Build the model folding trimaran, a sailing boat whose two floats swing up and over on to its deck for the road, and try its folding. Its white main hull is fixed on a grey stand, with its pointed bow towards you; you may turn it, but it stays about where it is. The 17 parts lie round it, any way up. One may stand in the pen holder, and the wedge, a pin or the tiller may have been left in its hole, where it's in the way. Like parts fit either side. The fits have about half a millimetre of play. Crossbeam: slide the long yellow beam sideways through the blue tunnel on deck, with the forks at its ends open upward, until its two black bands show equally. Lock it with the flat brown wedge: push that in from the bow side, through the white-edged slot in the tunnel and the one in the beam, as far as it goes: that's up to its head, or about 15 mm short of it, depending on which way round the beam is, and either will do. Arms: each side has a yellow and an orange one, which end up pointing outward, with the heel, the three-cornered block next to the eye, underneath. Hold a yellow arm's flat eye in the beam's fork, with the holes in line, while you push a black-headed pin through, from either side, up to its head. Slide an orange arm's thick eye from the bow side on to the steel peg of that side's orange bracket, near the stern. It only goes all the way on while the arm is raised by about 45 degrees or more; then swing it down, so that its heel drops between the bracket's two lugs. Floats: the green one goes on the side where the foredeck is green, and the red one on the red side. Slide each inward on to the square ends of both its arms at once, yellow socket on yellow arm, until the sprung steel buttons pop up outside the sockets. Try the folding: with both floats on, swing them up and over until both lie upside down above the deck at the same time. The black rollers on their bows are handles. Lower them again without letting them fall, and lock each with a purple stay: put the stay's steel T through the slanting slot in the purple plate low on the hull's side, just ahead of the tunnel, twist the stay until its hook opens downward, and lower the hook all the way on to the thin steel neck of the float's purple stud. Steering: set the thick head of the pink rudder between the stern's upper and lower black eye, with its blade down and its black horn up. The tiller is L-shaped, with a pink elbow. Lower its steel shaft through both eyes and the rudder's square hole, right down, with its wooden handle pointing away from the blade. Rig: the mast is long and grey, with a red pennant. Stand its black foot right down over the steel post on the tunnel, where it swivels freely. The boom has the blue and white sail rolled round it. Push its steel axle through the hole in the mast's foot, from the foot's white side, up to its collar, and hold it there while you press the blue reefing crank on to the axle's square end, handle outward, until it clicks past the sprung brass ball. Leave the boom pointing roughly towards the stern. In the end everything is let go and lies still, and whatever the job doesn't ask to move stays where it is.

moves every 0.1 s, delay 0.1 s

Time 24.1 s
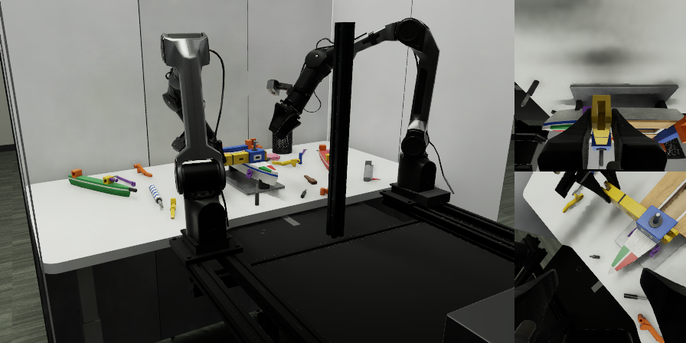C517 R509570556448582477522539590100 L471593564546585524453501588020

L512502507
L510502506
L509503506
L510503506
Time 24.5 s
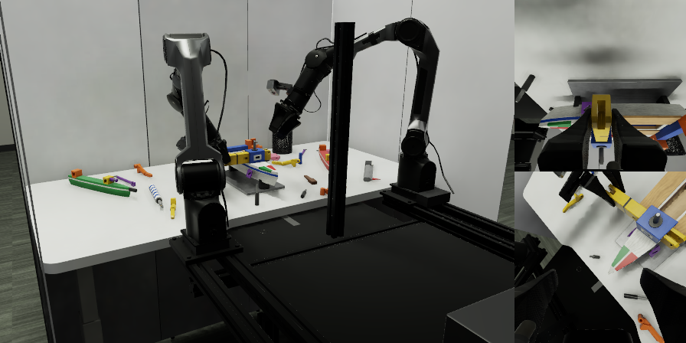C517 R509570556448582477522539590100 L474593565547585525452500588020

L511502507
L511503507501500499500
L509503506
L510503506
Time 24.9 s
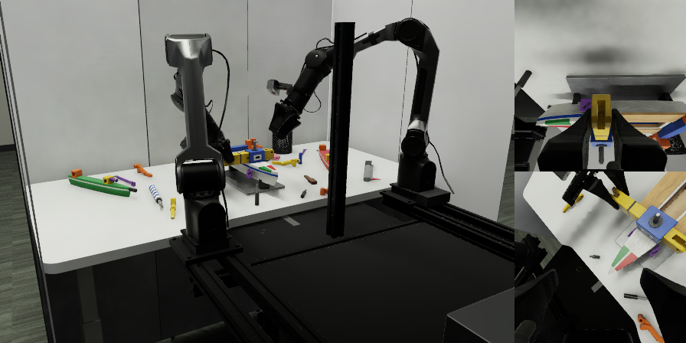C517 R509570556448582477522539590100 L477593567547584526452500588020

L509502506
L508502506
L508503506
L509503506
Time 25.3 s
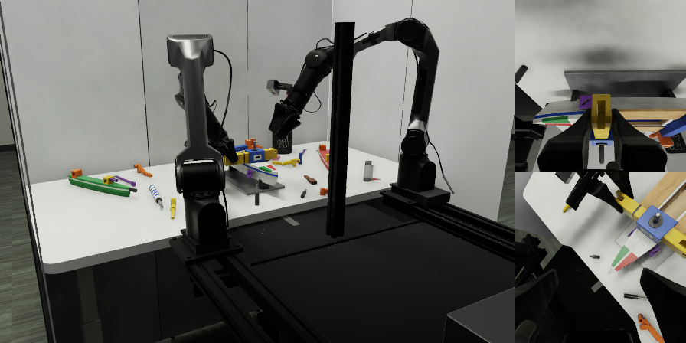C517 R509570556448582477522539589100 L480593568548584526452499588020

L507503505
L504502503
L502503502
L501503502
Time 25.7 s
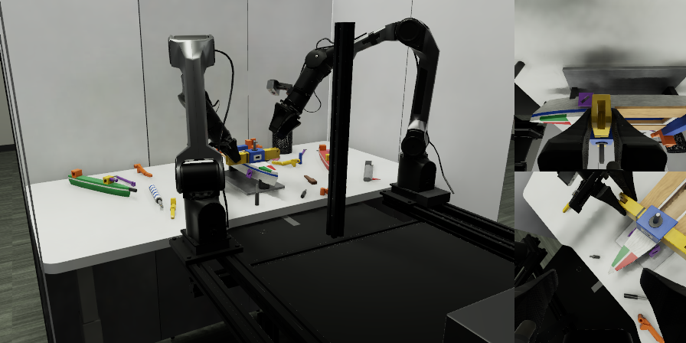C517 R509570556448582477522539589100 L481593569548584526452499588020

L501503502
L501503502
L501503502
L501503502
L500502501
L500502501
L500502501
L500502501
L500502501
L500502500
L500502500
hold
hold
L500502500
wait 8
R503506503500503497460 L500501499499499499522
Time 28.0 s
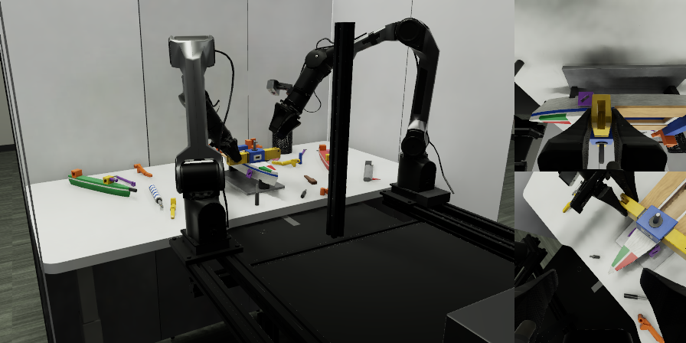C517 R509570556448582477522539589093 L481593569548584526453500588024

R507511507500507494460 L500501499499499499522
R518525517500516488462 L499496499500500500513
R527536526501525482481 L498490500
R536544536503533479493 L498486500
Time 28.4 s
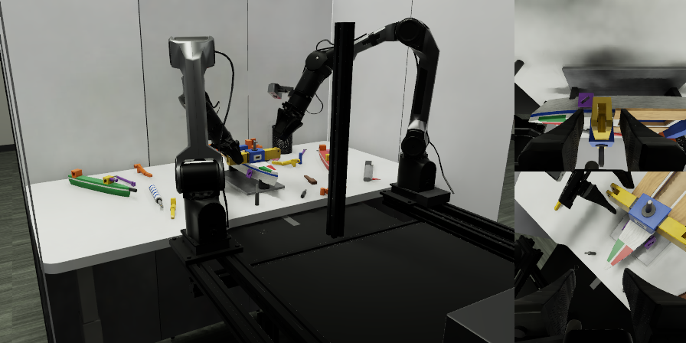C517 R516577560457589484542535584049 L482593570549583526452500588041

R540545542505538478500 L498484499
R543544544507541480500 L498486496
R545542546509542482500 L498489496
R544537544510541487500 L498491496
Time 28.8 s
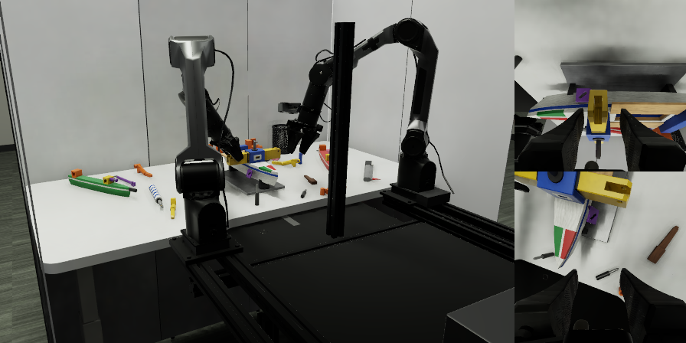C517 R528589570475597503576517563049 L481591570549583527451500587041

R542532542512539490500 L498492496
R530532534510530494500 L498493496
R520534528508522497500 L498493496
R509529518505512499500 L498493496
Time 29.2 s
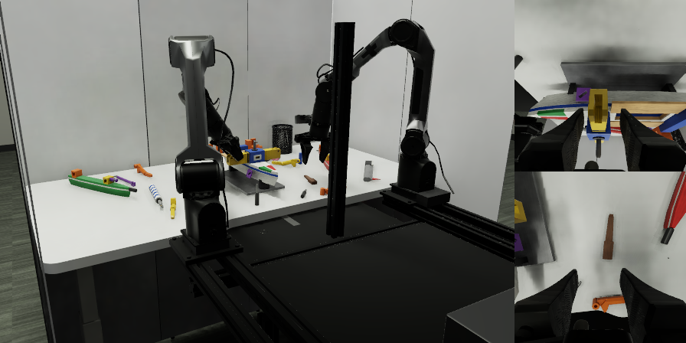C517 R540599581490597521594503533049 L481591570549583527451500587041

R502524511503506501500 L498493496
R499514506 L498493496
R500508504 L498494497
R501505503 L499497497
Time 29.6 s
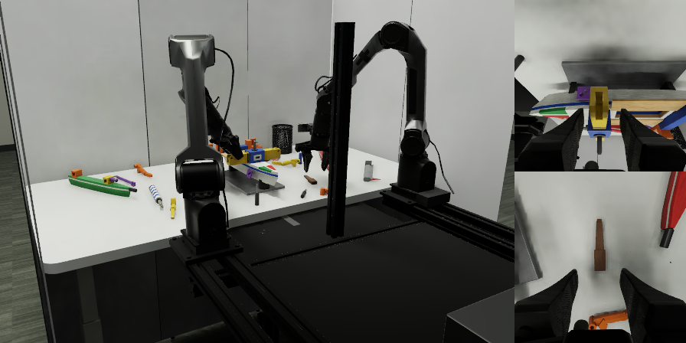C517 R540604583490597524596503529049 L481590570548583527452500588041

R502504503 L499499498
R502504503
R502504503
R502504503
R501504503
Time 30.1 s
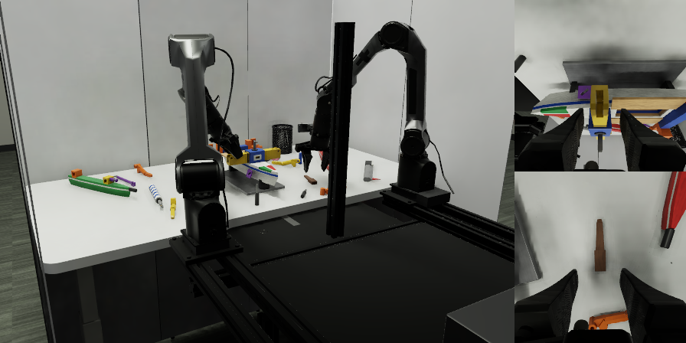C517 R540604583490596524596503528049 L481589570548583527452499588041

R501503502
R501502501
R501502501
R500502501
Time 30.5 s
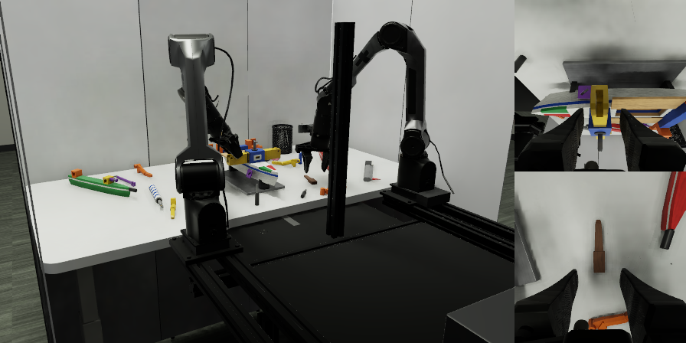C517 R540605583490597524596503528049 L481589569548584526452500588041

hold
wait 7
R500506501
R499512501
R498518502
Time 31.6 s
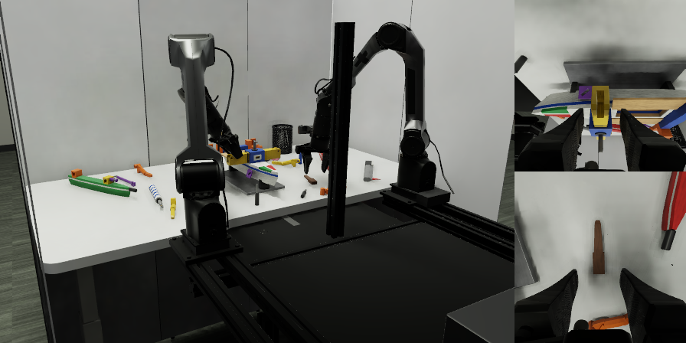C517 R540607584490596524596503528049 L481589569548584526452500588041

R498522501
R499521501
R500518501
R500510501500499500460
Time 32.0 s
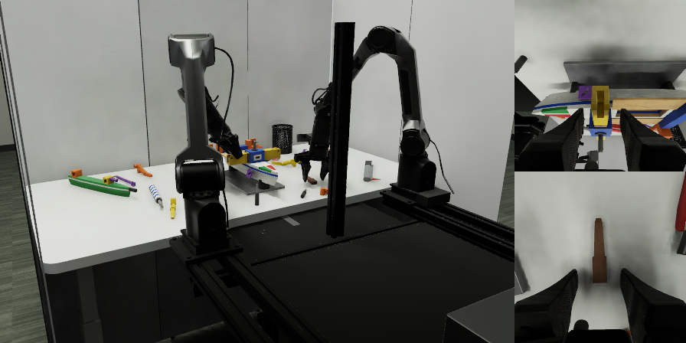C517 R539613584490596525596503528049 L481589569548584526452500588041

R501505500499499500460
R501501500499499500466
R501501499500499499484
R501501498500500499484
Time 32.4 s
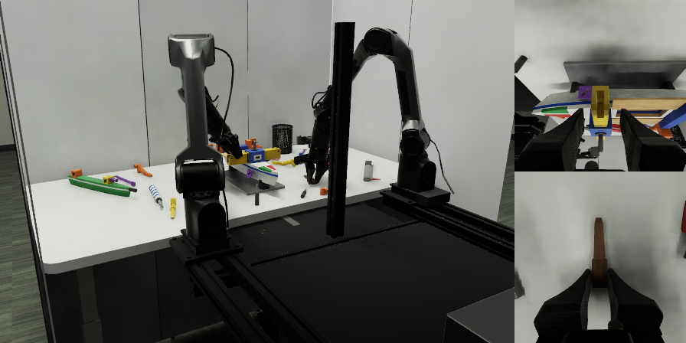C517 R539614585490596524596503529017 L481589569548584526452500588041

R501501498499501499484
R501501498
R501501498
R501501498
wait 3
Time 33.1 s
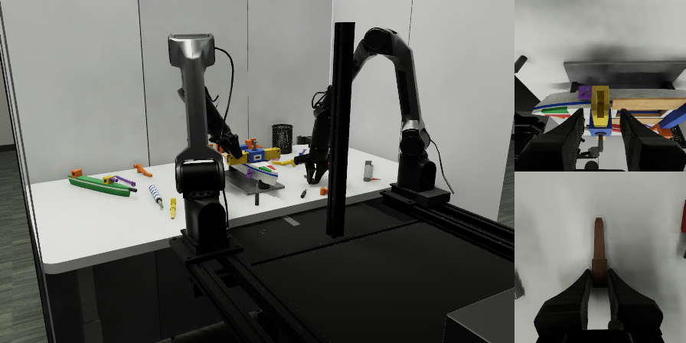C517 R539614585490596524596503529017 L481589569548584526452500588041

R501493499 L499493501
R502485500 L498486501499499500500
R499465500500499498490 L497478500498495494500
R493445500 L495472500497491489500
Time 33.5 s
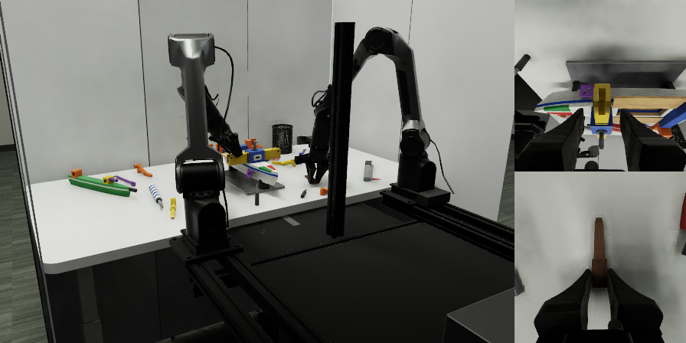C517 R540611584491597523596502528017 L481587569549584525451502587041

R483430498502498499490 L495474501495484479500
R477423494502497499490 L496478504495478471500
R475422487501495500490 L493479509496474466500
R476422481501494501490 L490479511497472464500
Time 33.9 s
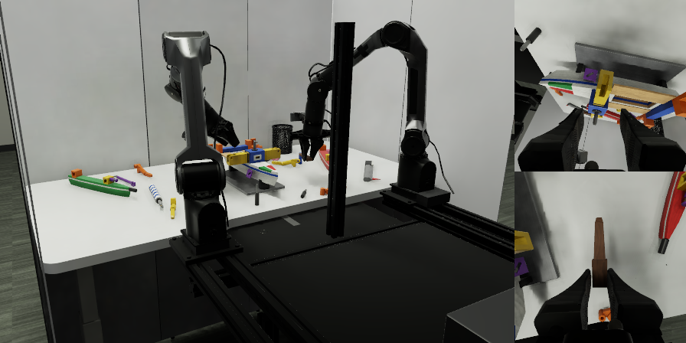C517 R531586582491597524595501532017 L478579569564568536434525571041

R470430472500492502490 L484477514499472465500
R464437465500491503490 L479477516501473467500
R456463458501490504490 L477479516502476472500
R451487453501490503490 L477482514503479476500
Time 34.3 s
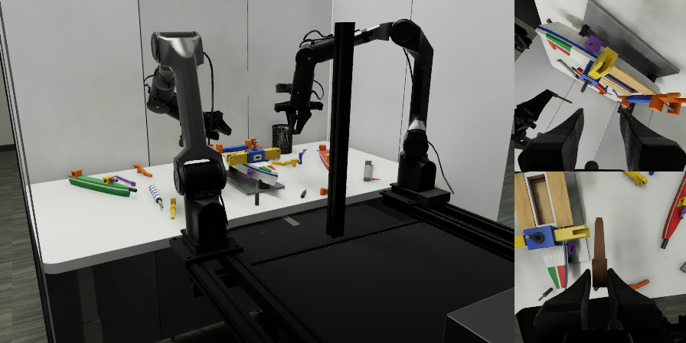C517 R518569571486596522590504543017 L471571574569545556428548550041

R460522456501492500490 L482488511502485483500
R470543462501495499490 L487493508502490488500
R481549471502497498490 L493497505501495493500
R487550477502497498490 L497500503501497495500
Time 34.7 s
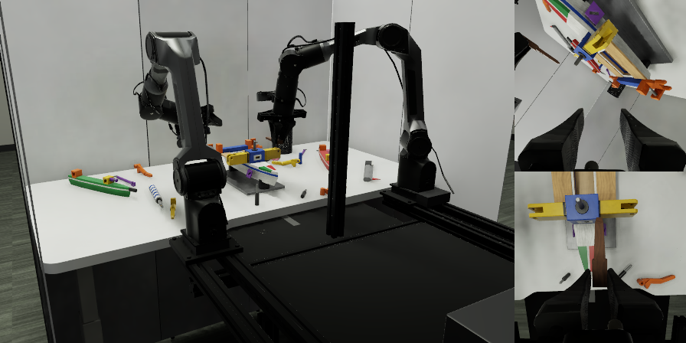C517 R509581558488597520588501548017 L467568576567537565428555543041

R489536492502498499490 L500502502500499497500
R488523505 L500503502
R489509511 L500503502
R490500514502499502490 L500503502
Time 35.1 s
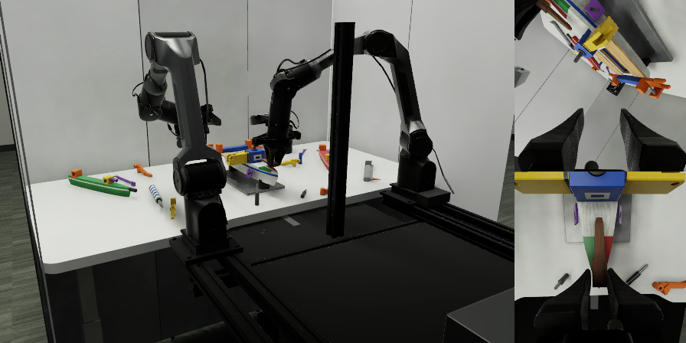C517 R507592556491597520587498550017 L467568576567536565429555543041

R492495512502499503490 L500502502
R493493509502499503490 L500502502
R494494506502499503490 L500501502
R495494505502500503490 L500501502
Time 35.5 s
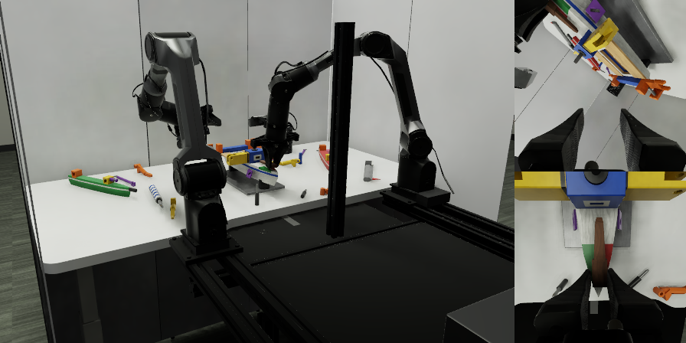C517 R506593557490597520587498550017 L467568576567536565429556543041

R495494505502500503490 L500501502
R495494505502500503490
R495494505502500502490
R495494506502500502490
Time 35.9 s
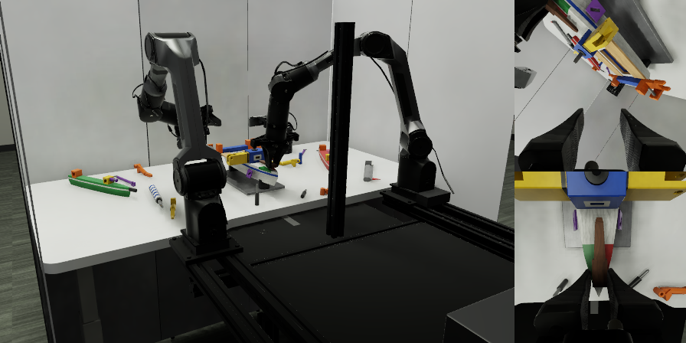C517 R506592557490597521587498550017 L467568576567535565429557542041

R496495505
R498496504
R498497504
R498497504
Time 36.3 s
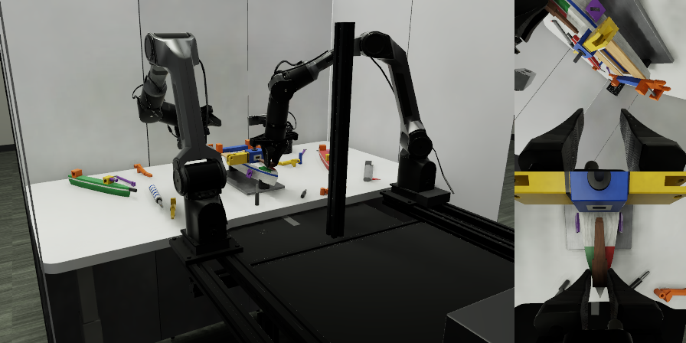C517 R506592558489597521586499550017 L467569576567535565430557542041

R498497504
R498497504
R498497504
R498497503
R498497502
R499498501
hold
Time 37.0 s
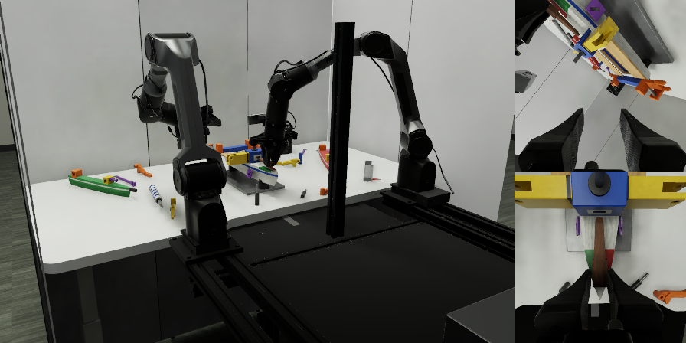C517 R505591558489597522586499550017 L467569576567535565430557542041

hold
R500499500500500501507
R499499500
R499500501501500502500
R499500502501500503500
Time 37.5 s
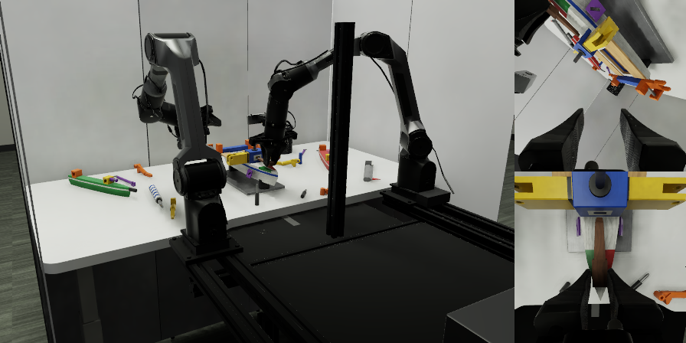C517 R505591559488597522586499551017 L467569576567535565430557542041

R498500503
R500500504
R500499504
R500499504
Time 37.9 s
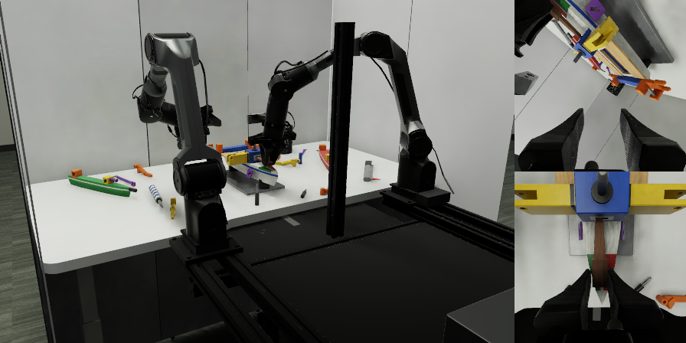C517 R504592560486596523587501550017 L467569576567535565430557542041

R498499505
R497499507
R497499506
R497499506
